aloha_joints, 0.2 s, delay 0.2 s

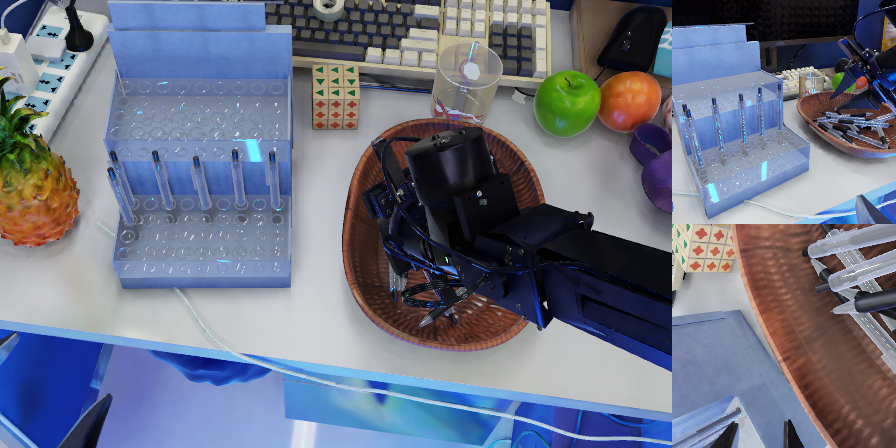R joints 29 97 60 -4 3 84, 414 -84 109, 65 32 -69, -56 -41 -72, 21. L joints -19 3 1 2 15 2, 216 185 185, 83 -55 -2, -55 -83 -1, 88. Camera -3 -1 724, 55 -5 -83, -4 -100 4
[-0.328, 0.055, 0.019, 0.040, 0.266, 0.029, 1.00, 0.506, 1.698, 1.050, -0.074, 0.044, 1.472, 0.24]

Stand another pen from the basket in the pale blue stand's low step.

[-0.328, 0.055, 0.019, 0.040, 0.266, 0.029, 1.00, 0.411, 1.695, 1.119, -0.275, -0.035, 1.720, 0.24]
